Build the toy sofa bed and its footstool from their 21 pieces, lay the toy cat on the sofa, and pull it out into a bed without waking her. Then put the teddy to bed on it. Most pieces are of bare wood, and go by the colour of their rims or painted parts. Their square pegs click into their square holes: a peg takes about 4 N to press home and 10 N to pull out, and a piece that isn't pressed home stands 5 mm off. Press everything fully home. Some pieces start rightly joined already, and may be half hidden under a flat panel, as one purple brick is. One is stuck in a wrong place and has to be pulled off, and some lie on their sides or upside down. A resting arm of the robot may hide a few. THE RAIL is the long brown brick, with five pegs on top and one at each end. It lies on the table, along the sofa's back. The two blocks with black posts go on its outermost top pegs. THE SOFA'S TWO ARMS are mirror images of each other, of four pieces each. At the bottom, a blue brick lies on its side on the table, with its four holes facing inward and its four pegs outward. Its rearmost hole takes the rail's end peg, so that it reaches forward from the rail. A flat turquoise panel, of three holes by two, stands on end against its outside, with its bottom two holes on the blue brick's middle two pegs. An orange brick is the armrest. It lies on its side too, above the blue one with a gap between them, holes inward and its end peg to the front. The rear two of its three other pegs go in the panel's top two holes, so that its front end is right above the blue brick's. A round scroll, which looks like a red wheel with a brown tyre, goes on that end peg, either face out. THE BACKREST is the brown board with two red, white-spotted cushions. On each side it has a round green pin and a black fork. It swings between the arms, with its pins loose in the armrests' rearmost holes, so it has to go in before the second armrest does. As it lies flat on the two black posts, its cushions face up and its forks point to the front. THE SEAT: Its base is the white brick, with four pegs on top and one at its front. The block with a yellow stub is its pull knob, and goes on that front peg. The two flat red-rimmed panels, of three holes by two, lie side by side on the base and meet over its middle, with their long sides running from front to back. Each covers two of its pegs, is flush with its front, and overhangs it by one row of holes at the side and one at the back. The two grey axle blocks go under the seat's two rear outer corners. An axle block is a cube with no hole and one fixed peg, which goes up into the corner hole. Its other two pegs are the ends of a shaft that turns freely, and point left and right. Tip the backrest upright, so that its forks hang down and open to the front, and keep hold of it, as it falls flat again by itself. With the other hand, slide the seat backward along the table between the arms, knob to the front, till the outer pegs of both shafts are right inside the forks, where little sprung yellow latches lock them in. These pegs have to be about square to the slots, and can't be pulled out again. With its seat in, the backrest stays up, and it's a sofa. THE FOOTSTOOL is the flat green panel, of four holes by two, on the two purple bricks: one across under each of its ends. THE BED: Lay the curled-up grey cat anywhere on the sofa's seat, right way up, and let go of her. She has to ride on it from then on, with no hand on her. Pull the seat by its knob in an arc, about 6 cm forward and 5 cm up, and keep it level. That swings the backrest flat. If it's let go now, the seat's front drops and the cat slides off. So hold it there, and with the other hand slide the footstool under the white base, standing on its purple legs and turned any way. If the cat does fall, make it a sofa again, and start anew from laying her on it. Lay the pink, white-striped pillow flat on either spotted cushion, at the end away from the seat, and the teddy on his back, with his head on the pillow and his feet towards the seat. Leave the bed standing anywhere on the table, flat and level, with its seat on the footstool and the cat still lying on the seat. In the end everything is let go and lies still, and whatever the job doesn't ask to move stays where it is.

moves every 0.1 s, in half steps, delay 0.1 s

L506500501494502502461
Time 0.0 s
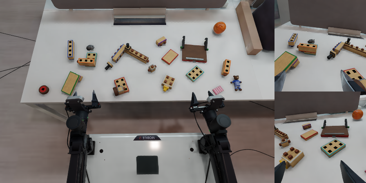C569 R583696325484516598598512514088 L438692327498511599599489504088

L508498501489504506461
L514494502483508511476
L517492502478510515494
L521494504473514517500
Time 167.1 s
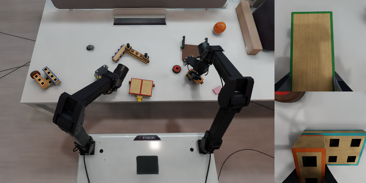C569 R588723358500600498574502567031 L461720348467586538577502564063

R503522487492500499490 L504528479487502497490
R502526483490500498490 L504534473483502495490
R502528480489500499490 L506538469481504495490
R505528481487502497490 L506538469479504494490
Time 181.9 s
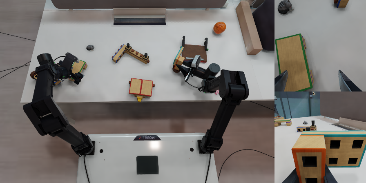C569 R560707376412502548548500588031 L424707361536579550580501440082

R438472478467492514490 L572490501512542490500
R434476476463494514490 L572488501512542490500
R434478476460494514490 L572490501512540490500
R434478476460494514490 L572490501511540488500
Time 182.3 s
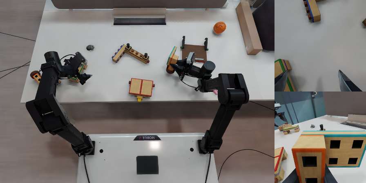C569 R548702372410504543543520588031 L437704361553572545562503422082

R437478476461494516490 L572490501511542488500
R434478476461494516490 L573490498511542488500
R434476476461492516490 L573490498511542488500
R434474476461492516490 L573490498511542488500
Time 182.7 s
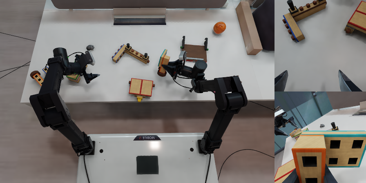C569 R536699368408506538536545582031 L451701362567565534540507408082

R434474476461494516490 L572488496511540488500
R434472476461494516490 L572488496511540488500
R434470476461492516490 L572488496513540487500
R436470477461494516490 L572488496511542488500
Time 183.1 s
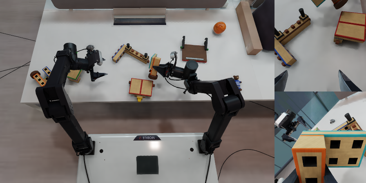C569 R522696363405506532527567569031 L464698362578559521515514402082

R436470477464494516490 L570488495510542487500
R436468477464494516490 L571488492510542487500
R437468479464494516490 L568492489508536488500
R444472481467494514490 L560496488507528489500
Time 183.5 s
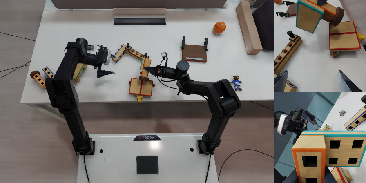C569 R510693358404504526518584551031 L478696362585552504490523403082

R459478487476496512490 L544498490502520490500
R468482489481496508490 L535504492499512493500
R471484490483496508490 L528510493499506496500
R474484490485496507490 L526510494497504497500
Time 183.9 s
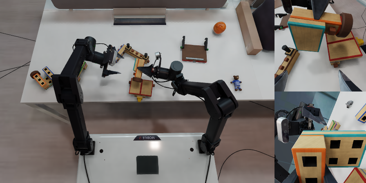C569 R502690355403503523511592537031 L485695361587549496480527406082

R478486492489498506490 L523510494
R483488495494500505490 L516508495
R485490494494498505490 L509506495
R486488496494498505490 L505502496
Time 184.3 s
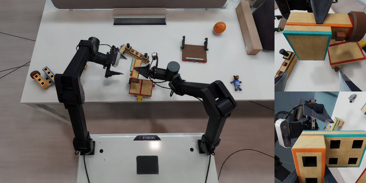C569 R498689354402502522509595530031 L489697361587549494478528407082

R485484494495498504490 L505502496
R484484493497498505490 L505502496
R488486494 L503502495
R493488498 L503502495
